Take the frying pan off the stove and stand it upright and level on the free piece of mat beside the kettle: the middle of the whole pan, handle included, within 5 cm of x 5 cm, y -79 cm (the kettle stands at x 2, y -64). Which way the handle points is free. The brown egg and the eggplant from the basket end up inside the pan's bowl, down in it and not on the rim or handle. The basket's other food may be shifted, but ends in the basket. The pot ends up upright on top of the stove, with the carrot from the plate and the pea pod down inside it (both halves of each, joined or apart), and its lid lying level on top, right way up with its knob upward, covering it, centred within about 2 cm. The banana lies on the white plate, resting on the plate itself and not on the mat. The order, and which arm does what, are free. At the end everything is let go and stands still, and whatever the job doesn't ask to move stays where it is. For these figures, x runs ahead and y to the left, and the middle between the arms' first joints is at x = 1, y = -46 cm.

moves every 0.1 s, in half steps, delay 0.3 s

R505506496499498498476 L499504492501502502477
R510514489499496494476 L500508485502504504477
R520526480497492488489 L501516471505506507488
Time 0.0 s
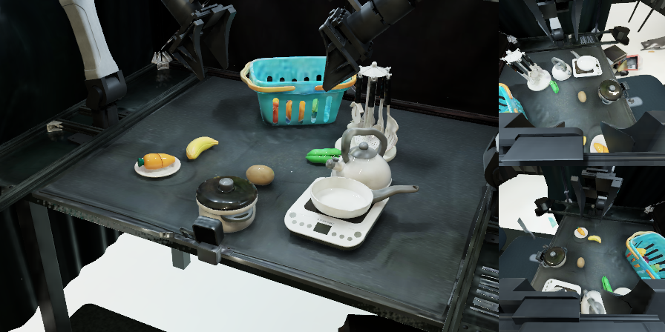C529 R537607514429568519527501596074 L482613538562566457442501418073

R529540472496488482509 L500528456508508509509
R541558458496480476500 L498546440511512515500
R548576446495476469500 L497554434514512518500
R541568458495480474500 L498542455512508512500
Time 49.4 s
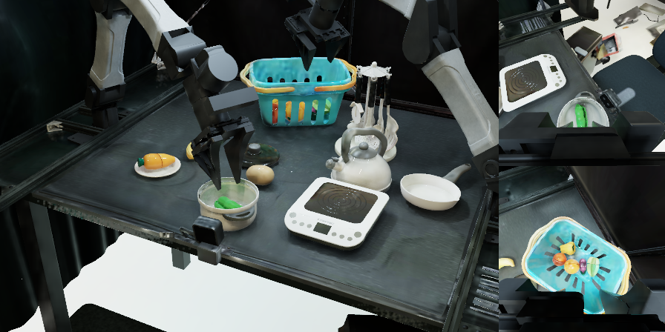C529 R540627592477589539580494559070 L490650490539573444418501443038

R494494457496490500500 L462472563513490510500
R496494460496492500500 L470480552510490507500
R494492461496492500500 L467490558513490510500
R497492462496492500500 L458502569518488512500
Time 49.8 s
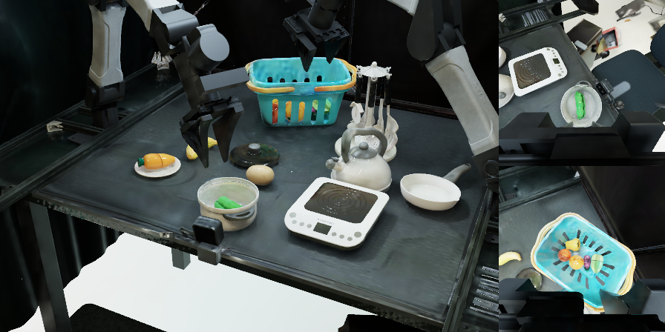C529 R539626586476590536578496563070 L483642499536578449418500442038

R498496455495490498500 L453504582522488515500
R500496461495492498500 L466500563516488511500
R498496460496490500500 L471498563515488509500
R499496459495490498500 L469500575516486511500
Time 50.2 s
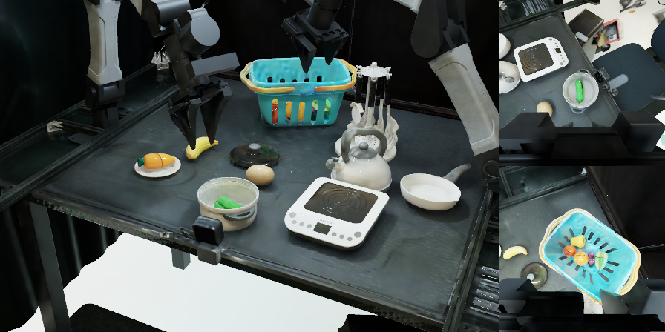C529 R538625581475591534575496565070 L477637508532583455420499440038

R498496455495490498500 L462500589519484514500
R497496462496492500500 L474500570516484511500
R499498459495492498500 L482498569515482509500
R500498456495492498500 L484498579515480509500
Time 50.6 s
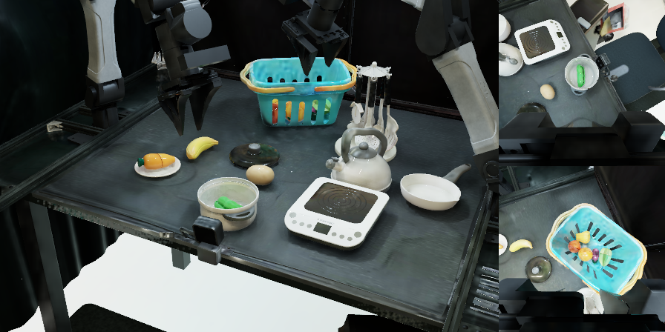C529 R538624577474591532573497568070 L471635516529588461421499438038

R501498452494490496500 L484494592516476511500
R500498461495492498500 L489496570511480506500
R502500460495492498500 L498498571509478505500
R503502457494492496500 L500502581512474508500
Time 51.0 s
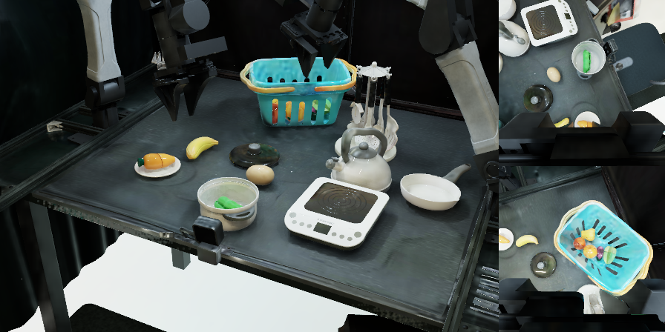C529 R537624572473592529571498571070 L466632527526592469425499434038

R501502452494490496500 L501502598513470510500
R499500459497490497500 L503502573510476507500
R501500458497490497500 L509502570507476506500
R503500457497492497500 L514504577507472506500
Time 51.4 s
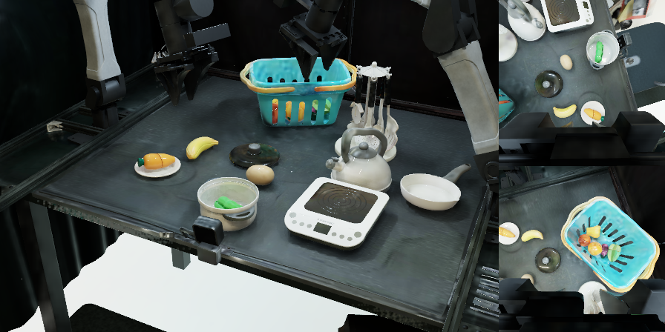C529 R536623567473593527567498574070 L465628541526594476434499425038

R501502454495490498500 L520502590507468506500
R501502462495492498500 L510504563506478504500
R501502462497492497500 L512504562506480504500
R501504458496492495500 L518504571506476504500
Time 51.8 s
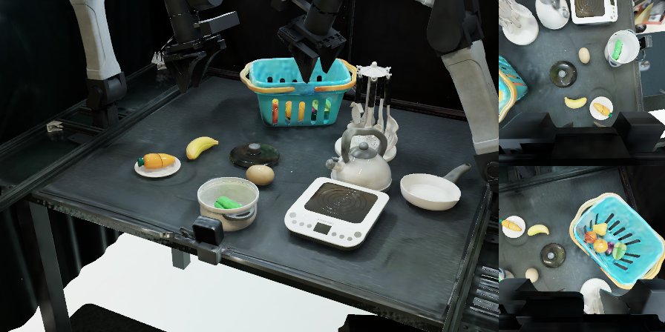C529 R536623562473593525564498577070 L468627550528594481445499417038

R503504451496490495500 L524500585504470505500
R502502449496488495500 L528496584503472503500
R504502450496490495500 L532492582503474501500
R505504452496490495500 L537488580503474501500
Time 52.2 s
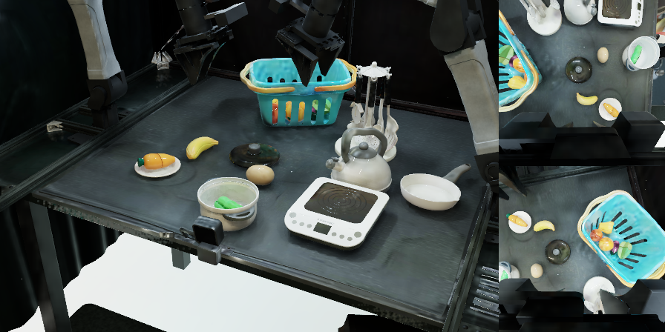C529 R535623557472593522561499579070 L471626561530595486458500409038

R505506463497492497500 L529492555503484501500
R505506463497492497500 L535498550503490503500
R503508462497492497500 L544500555502494504500
R500508456497490497500 L556500567502494504500
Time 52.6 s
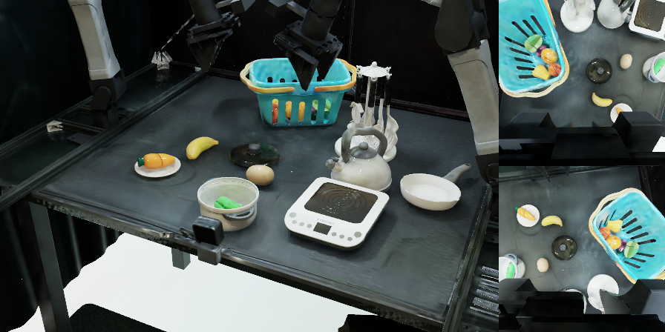C529 R533622551472594520557499582070 L475624576532594493477501403038

R499506463497492497500 L541502550
R497508464497492499500 L548504540502510504500
R497510464499492498500 L559504540503518501500
R497512458499492498500 L574506549502522499500
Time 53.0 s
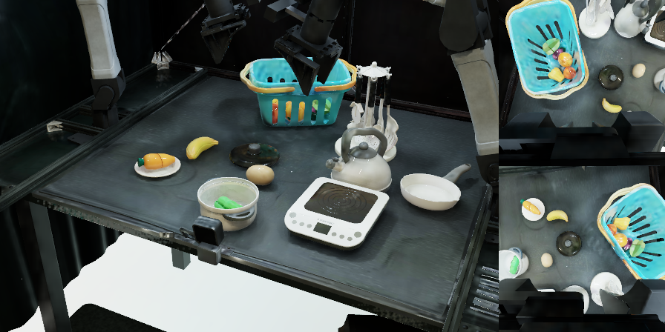C529 R533623546473595518553499585070 L482622585534594497485502401038

R498508466499494498500 L555510537503518501500
R497512464499494498500 L561512530502528499500
R494518461497494499500 L573512527504538498500
R495518463497494499500 L568512525502536499500
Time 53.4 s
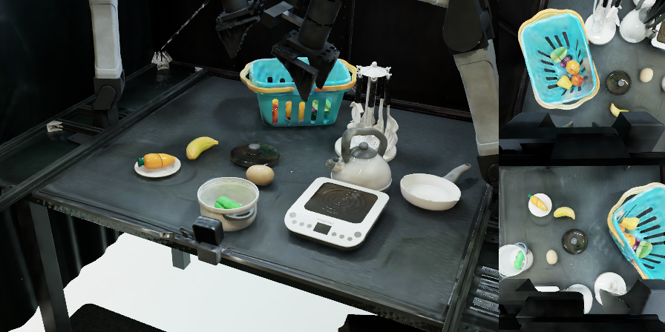C529 R532624540473595516548499588070 L491622594534594497481504402038

R493522459497494499500 L569518522502542499500
R490526456500494500500 L572518519504548498500
R485534452500494500500 L582518519505554496500
R483538451498494501500 L582522517504556498500
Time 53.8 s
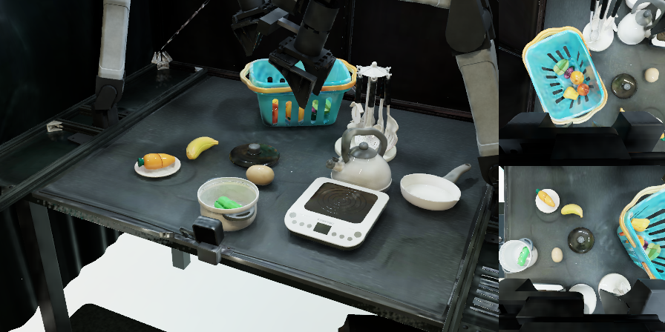C529 R530626535472595514544499590070 L501622598536593493467506406038

R485542456498498501500 L582524519504558498500
R485544461498498501500 L585526520505558498500
R487544464 L585538520505558496500
R486546467500500500500 L585552520505556496500
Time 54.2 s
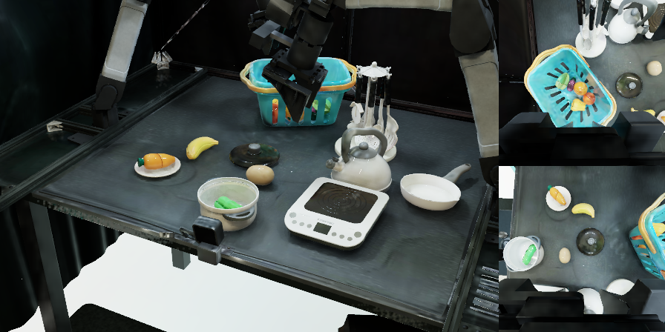C529 R526631529469594513538500593070 L514622601536592486445509417038

R493538475 L559552516502542499500
R496542476499502498500 L542570510501528502500
R492546477 L527584508500516504500
R496542482 L518578505499510507500
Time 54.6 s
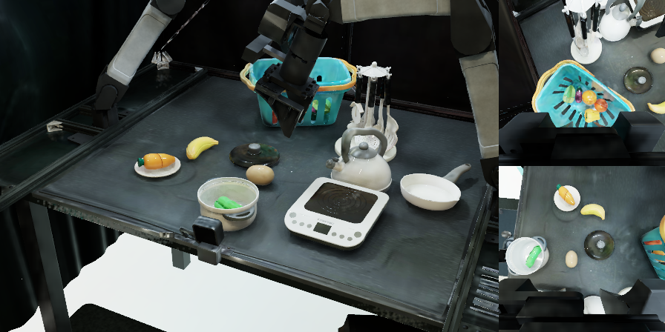C529 R521636524466593512535501594070 L527625603534592479425513435038

R497544479500504496500 L500588504497506514500
R495550483 L504586505497504512500
R501552482499502494500 L499586503497502514500
R502552484499502492500 L497578503497502512500
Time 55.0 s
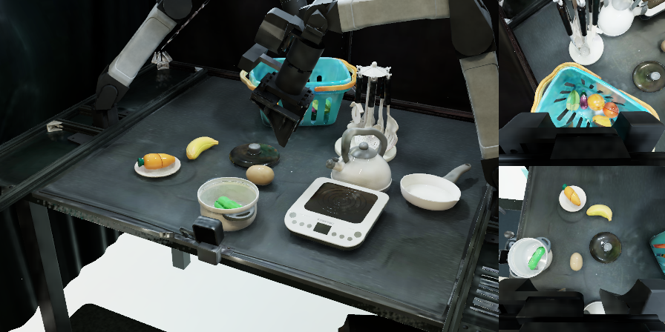C529 R518639521464592511533501594070 L532633604535591477420516442038

R505552487500504491500 L497576503497502512500
R503550488500504491500 L495572502497502512500
R506552489500504489500 L495566502497500512500
R508548492498504490500 L491558504497500512500
